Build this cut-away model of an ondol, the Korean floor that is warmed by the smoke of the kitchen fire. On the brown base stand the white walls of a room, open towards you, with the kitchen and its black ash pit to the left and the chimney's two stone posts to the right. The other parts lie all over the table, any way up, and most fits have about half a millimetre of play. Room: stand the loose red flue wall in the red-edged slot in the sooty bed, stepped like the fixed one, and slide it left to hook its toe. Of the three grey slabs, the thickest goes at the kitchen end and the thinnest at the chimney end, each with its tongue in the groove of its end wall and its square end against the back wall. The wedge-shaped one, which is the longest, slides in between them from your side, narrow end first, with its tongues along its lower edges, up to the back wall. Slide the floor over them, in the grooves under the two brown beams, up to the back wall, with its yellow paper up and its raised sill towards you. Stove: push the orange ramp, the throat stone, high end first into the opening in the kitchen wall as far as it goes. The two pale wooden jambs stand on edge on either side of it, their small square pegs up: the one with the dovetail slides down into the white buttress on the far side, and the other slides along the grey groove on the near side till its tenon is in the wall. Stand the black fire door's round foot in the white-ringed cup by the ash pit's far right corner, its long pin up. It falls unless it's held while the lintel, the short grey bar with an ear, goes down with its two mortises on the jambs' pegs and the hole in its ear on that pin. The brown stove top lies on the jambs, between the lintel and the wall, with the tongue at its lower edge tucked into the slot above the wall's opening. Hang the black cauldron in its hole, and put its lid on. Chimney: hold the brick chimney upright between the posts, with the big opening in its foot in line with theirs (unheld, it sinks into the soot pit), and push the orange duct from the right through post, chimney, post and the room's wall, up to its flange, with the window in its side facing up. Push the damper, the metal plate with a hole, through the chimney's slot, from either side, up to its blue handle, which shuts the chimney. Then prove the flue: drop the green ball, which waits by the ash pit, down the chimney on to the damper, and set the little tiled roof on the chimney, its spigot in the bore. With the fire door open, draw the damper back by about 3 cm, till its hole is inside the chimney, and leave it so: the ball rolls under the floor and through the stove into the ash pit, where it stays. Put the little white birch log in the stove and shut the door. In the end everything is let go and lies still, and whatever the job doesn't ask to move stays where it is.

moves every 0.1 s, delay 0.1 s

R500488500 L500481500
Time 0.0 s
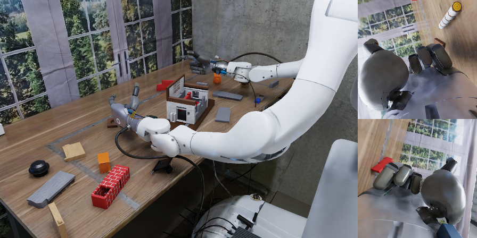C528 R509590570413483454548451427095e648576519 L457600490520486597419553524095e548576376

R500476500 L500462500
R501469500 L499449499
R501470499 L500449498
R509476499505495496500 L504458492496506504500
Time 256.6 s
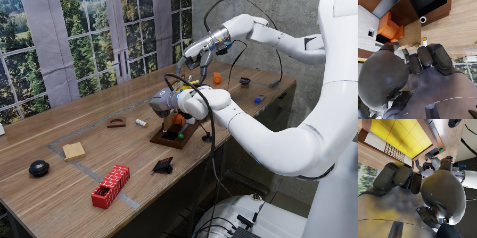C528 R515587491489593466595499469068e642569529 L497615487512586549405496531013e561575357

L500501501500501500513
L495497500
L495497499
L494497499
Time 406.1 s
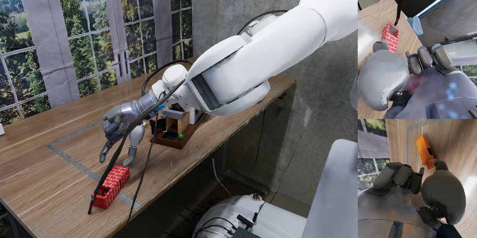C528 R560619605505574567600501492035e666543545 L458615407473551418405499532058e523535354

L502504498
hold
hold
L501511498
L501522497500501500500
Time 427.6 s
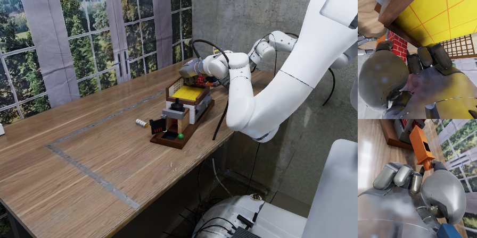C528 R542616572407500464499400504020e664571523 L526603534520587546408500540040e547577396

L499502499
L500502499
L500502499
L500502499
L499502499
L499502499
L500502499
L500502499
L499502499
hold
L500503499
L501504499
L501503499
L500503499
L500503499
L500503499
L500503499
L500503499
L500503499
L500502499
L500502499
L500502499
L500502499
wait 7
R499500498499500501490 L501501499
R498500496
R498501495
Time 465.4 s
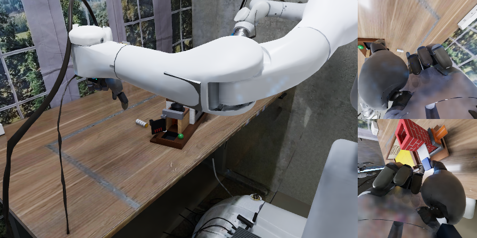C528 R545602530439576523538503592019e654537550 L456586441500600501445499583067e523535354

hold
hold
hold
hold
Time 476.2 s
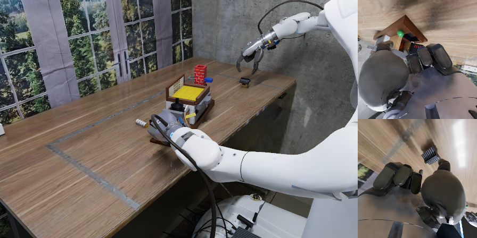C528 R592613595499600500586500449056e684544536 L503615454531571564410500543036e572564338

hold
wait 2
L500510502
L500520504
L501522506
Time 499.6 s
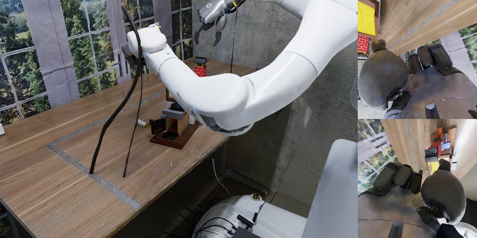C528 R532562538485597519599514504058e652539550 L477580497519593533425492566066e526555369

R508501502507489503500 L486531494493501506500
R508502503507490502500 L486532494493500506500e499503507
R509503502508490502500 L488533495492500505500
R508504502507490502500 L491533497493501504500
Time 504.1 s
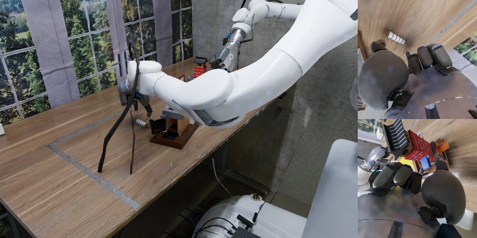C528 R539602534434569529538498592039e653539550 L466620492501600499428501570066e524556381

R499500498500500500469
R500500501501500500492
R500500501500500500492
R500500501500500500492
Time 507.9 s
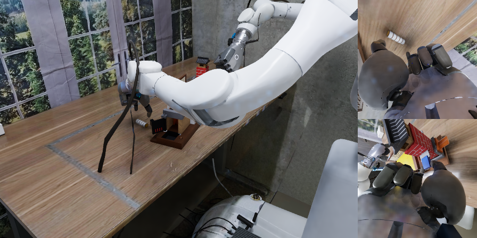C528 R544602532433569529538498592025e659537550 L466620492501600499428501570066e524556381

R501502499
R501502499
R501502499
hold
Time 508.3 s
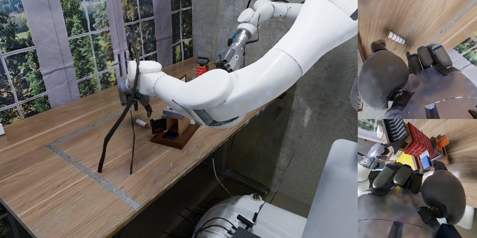C528 R544602532434569529538498592025e658537550 L466620492501600499428501570066e524556381

hold
hold
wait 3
R498500500
R495500500
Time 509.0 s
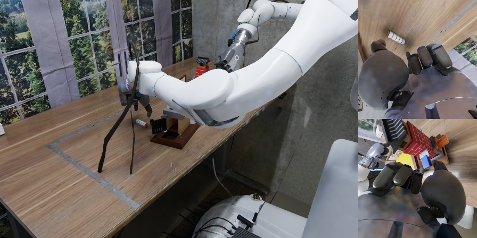C528 R544602532434569529538498592025e658537550 L466620492501600499428501570066e524556381

R495499500500500500492
R498498500500500500492
hold
hold
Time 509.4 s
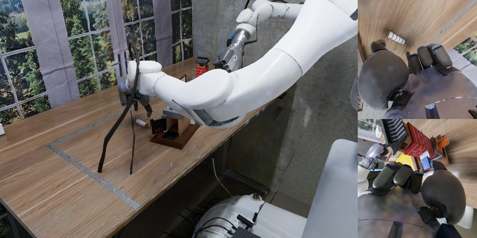C528 R543602532434570529538498592020e657538550 L466620492501600499428501570066e524556381

hold
hold
hold
hold
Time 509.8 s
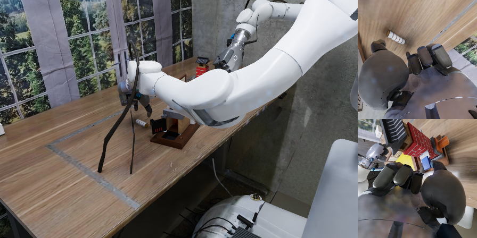C528 R543602532434569529538498592020e657538550 L466620492501600499428501570066e524556381

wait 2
R501500499
R502500498
R504501498
R505501497
R505501497
R506502497
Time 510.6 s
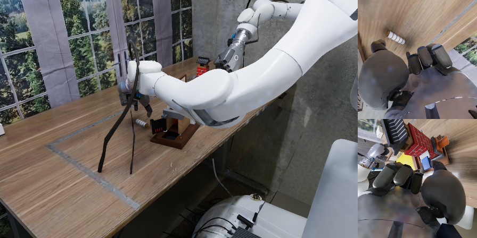C528 R543602531434569530539498592020e658537550 L466620492501600499428501570066e524556381

R506502497
R505503497
R504503498
R504503498
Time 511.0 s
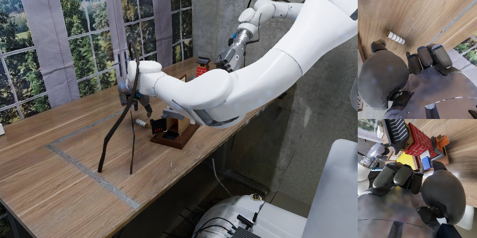C528 R544601531433569529538498592020e659537550 L466620492501600499428501570066e524556381

R504503498
R503503498
R503503498
R503503498
R503503498
R503503498
R503503499
R503503499
R502503499
R502503499
R502503499
R502503499
R502503499
R502503499
R502502499
R502502499
hold
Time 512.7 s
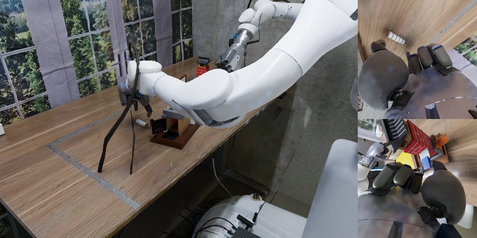C528 R545602531434569529538498592020e659537550 L466620492501600499428501570066e524556381

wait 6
R499499500
R498499501
R498499501
R500499500
R502499499
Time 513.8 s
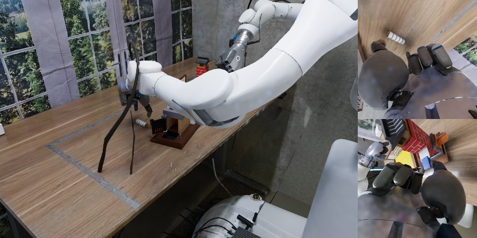C528 R545603531434570529538498592020e660537550 L466620492501600499428501570066e524556381

R503499498
R503499498
R503499498
R503499498
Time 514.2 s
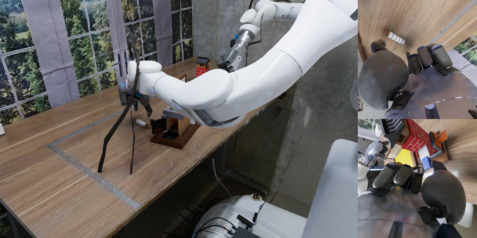C528 R547603530434570529538498592020e661536549 L466620492501600499428501570066e524556381

R501498499
hold
hold
hold
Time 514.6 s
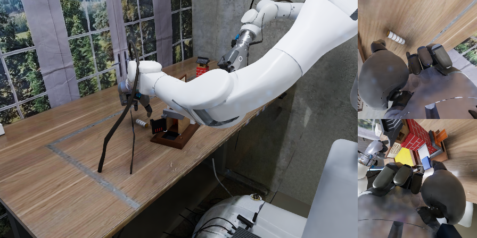C528 R547603530434570529538498592020e661536549 L466620492501600499428501570066e524556381

hold
hold
hold
hold
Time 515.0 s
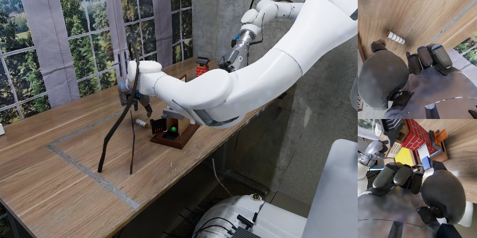C528 R547603529434570529538498592020e662536549 L466620492501600499428501570066e524556381

hold
hold
hold
hold
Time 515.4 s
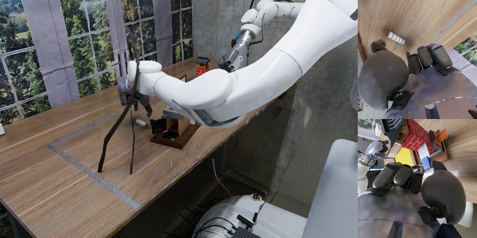C528 R547602529434570529538498592020e662536549 L466620492501600499428501570066e524556381

hold
hold
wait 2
R499500500500500501519
R500500500500500501519
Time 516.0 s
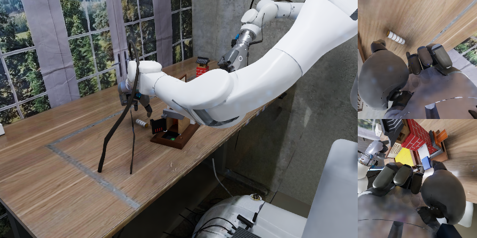C528 R547602529433569529538498592026e662536549 L466620492501600499428501570066e524556381

R502502501500500499508
R502503502
R502502501
R502502502
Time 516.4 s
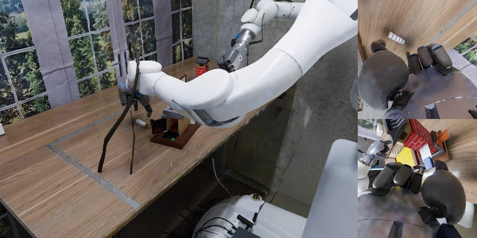C528 R547602529433569528538498593034e661536549 L466620492501600499428501570066e524556381

R502503502
R502503502
R502503502
R502503502
R502503502
R502502501
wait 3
R505497499 L498511500
R508492497 L496523499
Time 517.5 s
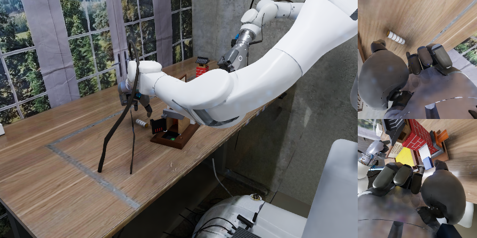C528 R548602529434570528538498593034e663534549 L466621492500600500428500570066e524557381

R516483493 L499526499
R522477491 L501521500
R516483494 L501512501
R516482495e517488496 L501509501
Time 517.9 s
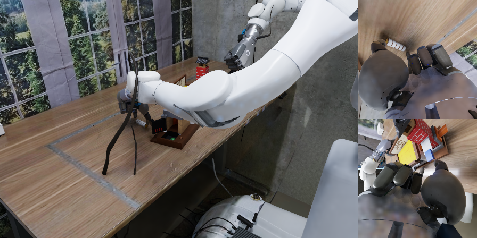C528 R554595526434570528538498592034e669528549 L465629491501600499428501570066e525558383

R519479492e521483494 L501508502
R518482493 L502508501
R508491498 L502505501500500500471
R502498500 L501502501500500500471
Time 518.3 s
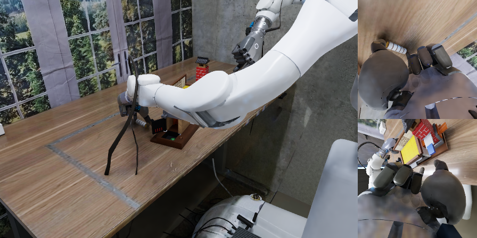C528 R560589523434570529538498593034e674523548 L465631491500600499428501570054e525558383

L502502501500500500488
L502502501500500500488
L502502501500501500488
L502499501
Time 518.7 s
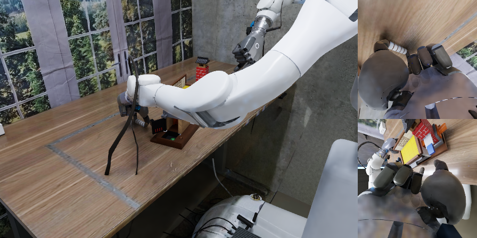C528 R560589524434569529538498592034e674522548 L465631491500600500428500570054e525558383

L502496501
Re501517497 L501489501
Re500522496 L500483501
R500499498 L499485501
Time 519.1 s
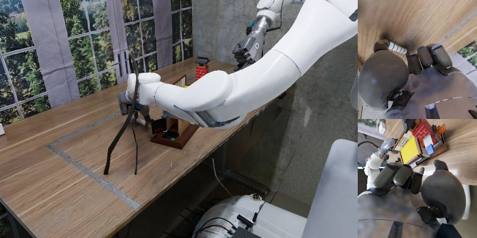C528 R560589523434569529538497593034e674525547 L466628491501600499429501570054e525558383

L499487501
Re499517496 L500489501
Re498521496 L499490501
R499500498 L499491501
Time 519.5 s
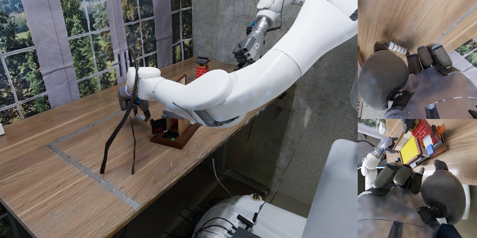C528 R560589524434570529538498592034e674530547 L465624491500600499429501570054e524557382

L499490500
L499490501
Re500509498 L499490501
Re500509498 L499494501
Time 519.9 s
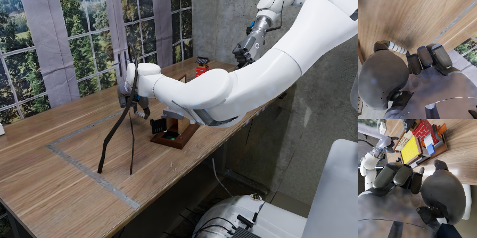C528 R560589524434569529538497592034e674533546 L466622491501600499429501570054e524556381

R500499498 L499496501
L499498500
hold
hold
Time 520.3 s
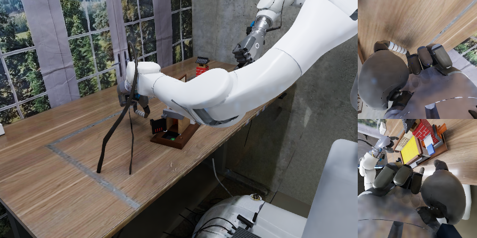C528 R560588523434569529538498592034e673534546 L465621491500600499429501570054e523555379

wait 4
L500481494500502500490
L499462486500504500490
L494462477501505501490
L493474470501506502490
L495487469500506501490
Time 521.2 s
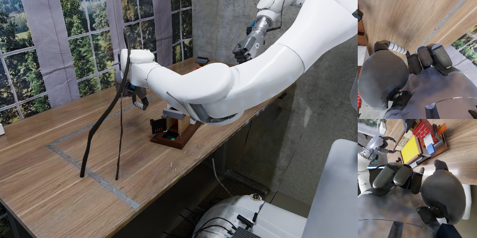C528 R560588523434569529538498592034e673534546 L465608483500600500434500575054e522550373

L496496467499506500490
L496502463500506500490
L494505463499504500490
L495511464499504500490
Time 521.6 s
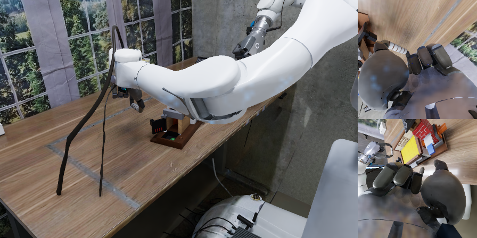C528 R560588523434569529538498592034e673534546 L463606470500600500441500581054e521545366

L496515465500505500490
L496518465499505499490
L496523468498504499490
L497527471499504500490
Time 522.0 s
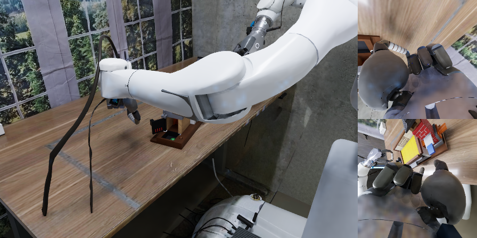C528 R560588523434569529538498592034e673534546 L462612458500600500447500585054e522543363

L498526474499504500490
L499527481
L499526490500501499490
L501523495
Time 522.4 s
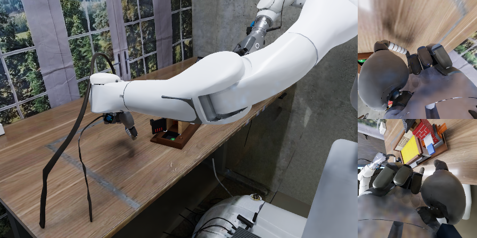C528 R560588523434569529538498592034e673534546 L461621450499600500451500587054e522544363

L501519496499501499490
L501515497
L501511499
L501510499
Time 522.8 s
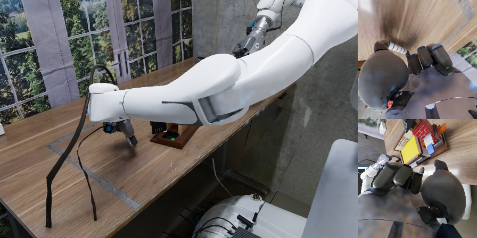C528 R560588523434569529538498592034e673534546 L461627449500600499452500588054e521545366

L501509500
L502510500
L502508500
L502508500
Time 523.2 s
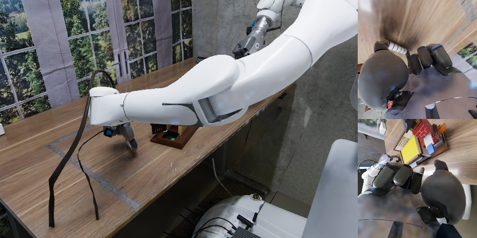C528 R560588523434569529538498592034e673534546 L461630449500600499452500587054e521546367

L501509501
L502507501500501500519
L502504501500501500519
L502502500500500500511
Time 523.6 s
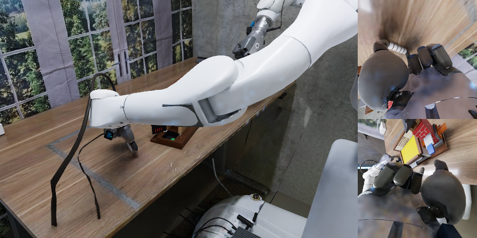C528 R560588523434569529538498592034e673534546 L461631449500600500452500588066e521546368

L502502500
L502503499
L501503499
L501502499
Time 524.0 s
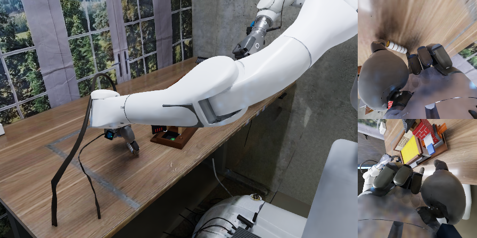C528 R560588523434569529538498592034e673534546 L461632449500600500452500588067e521547368

L501502499
L501502499
L501502499
L501502499
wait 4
L500497500
L500494500
L499489500
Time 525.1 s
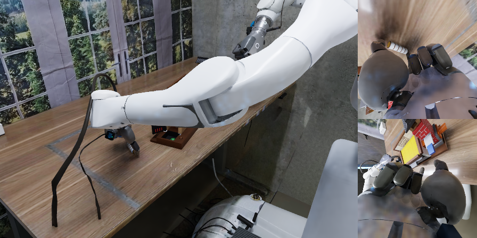C528 R560588523434569529538498592034e673534546 L461631449500600500452500588067e521546367

L499485500
L500480500
L500477501
L500475500504493499500
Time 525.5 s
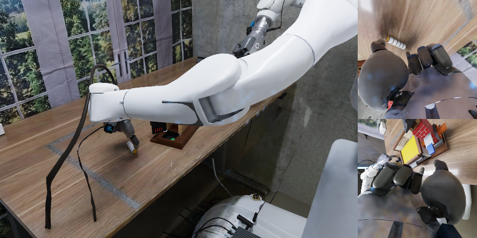C528 R560588523434569529538498592034e673534546 L461624449500600499452500588067e523544362

L500473499507486498500
L504482494507484498500
L507489493507484498500
L509494493507484497496
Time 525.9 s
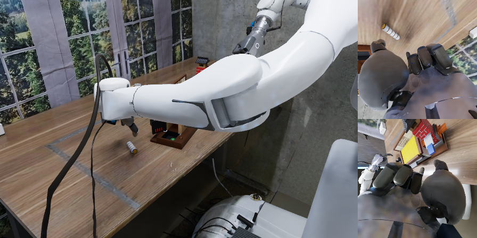C528 R560588523434569529538498592034e673534546 L460613449501599512433492574067e528541351

L510496493507484497500
L510498493507484497493e525499476
L510500493507484497494e526506479
L510500494509483497492
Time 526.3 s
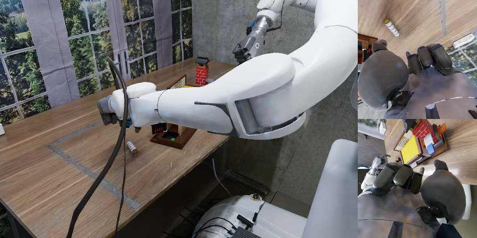C528 R560588523434569529538498592034e673534546 L462611447500597523417488554060e537539341

L510499494509483497495
L510502494508483496492
L509502494508483497494e530523490
L509502495509483497493e532528493
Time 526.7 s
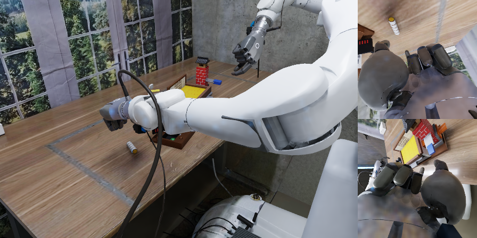C528 R560588523434569529538498592034e673534546 L464610444496594534406486531048e546543336

L508501496509483497494
L506501496509483497493
L507501497509483497495
L507503497509483497495
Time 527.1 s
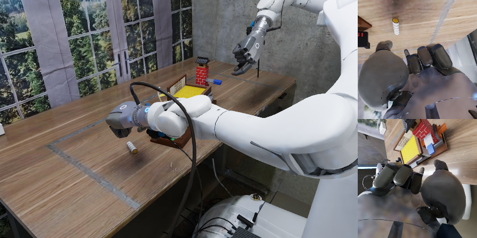C528 R560588523434569529538498592034e673534546 L465610442490590543401487504037e557553335

L508505499509483497500
L507508500509483497500
L506508502510483498500
L504509503510483498500
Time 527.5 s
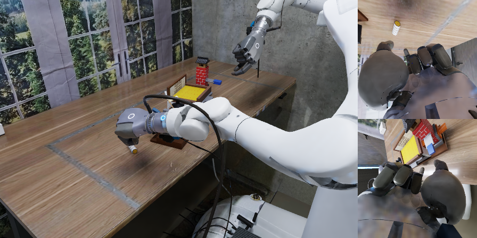C528 R560588523434569529538498592034e673534546 L467613440481584550403491478034e566563339

L504512504509483497500
L503508505506490498500
L502506507504495499500
L499506503503495500500
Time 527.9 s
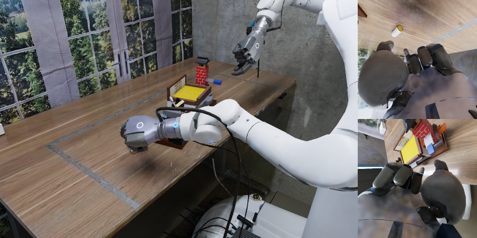C528 R560588523434569529538498592034e673534546 L468616441475580554408497462034e573572347

L500509502503494499500
L500509503503495499500
L499508503502495499500
L499507503502495500500
